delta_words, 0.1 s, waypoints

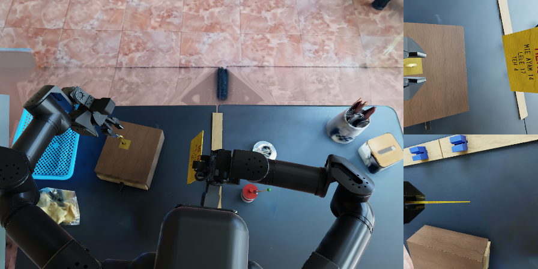R -1 1065 335, -35 90 26, -92 -38 6, 2. L -301 1041 470, 50 85 -18, -32 -1 -95, 25. Camera 1257, 1 92 40, 100 -1 0

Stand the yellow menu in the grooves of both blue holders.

R right 18 up 1 away 2 ccw 1 tipright 6 close 2 L away 1 tipaway 0 open 1
